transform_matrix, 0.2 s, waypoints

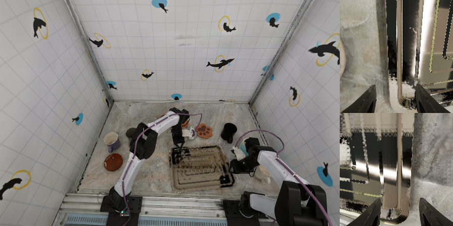R 174 -280 51, 4 27 -96, 14 -96 -26, 41. L 325 14 50, -23 -14 -96, -96 -13 25, 41. Camera -124 46 864, 66 3 -75, 4 -100 -1
right matrix: 0.990 0.135 0.043 0.174 0.119 -0.956 0.269 -0.280 0.078 -0.262 -0.962 0.051; gripper: 0.041
left matrix: 0.158 -0.961 -0.228 0.325 -0.981 -0.127 -0.144 0.014 0.109 0.247 -0.963 0.050; gripper: 0.041

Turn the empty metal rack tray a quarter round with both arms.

right matrix: 0.991 0.128 0.046 0.174 0.112 -0.959 0.261 -0.280 0.077 -0.253 -0.964 0.035; gripper: 0.040
left matrix: 0.160 -0.954 -0.253 0.320 -0.985 -0.138 -0.104 0.020 0.064 0.266 -0.962 0.021; gripper: 0.040
